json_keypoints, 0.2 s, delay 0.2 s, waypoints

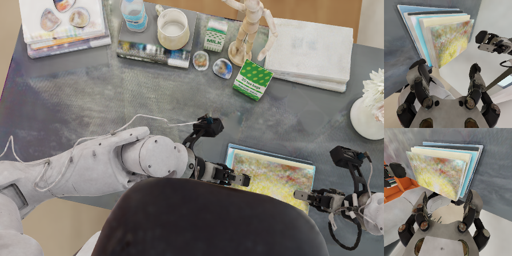R 213 -274 142, 9 48 -88, 3 -88 -47, 94. L 218 -79 154, -3 -74 -67, 0 -67 74, 94. Camera 185 7 1025, 15 3 -99, 19 -98 0
{"right": {"points": [202.5, -331.0, 247.4, 211.2, -224.1, 169.3, 214.6, -323.9, 115.4]}, "left": {"points": [220.8, 10.0, 235.1, 217.6, -116.9, 196.4, 217.6, -40.4, 112.3]}}

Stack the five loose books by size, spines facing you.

{"right": {"points": [203.8, -343.6, 283.9, 213.3, -225.7, 210.9, 217.8, -349.7, 145.8]}, "left": {"points": [223.3, 29.5, 278.8, 221.4, -106.4, 250.2, 222.7, -12.6, 146.5]}}
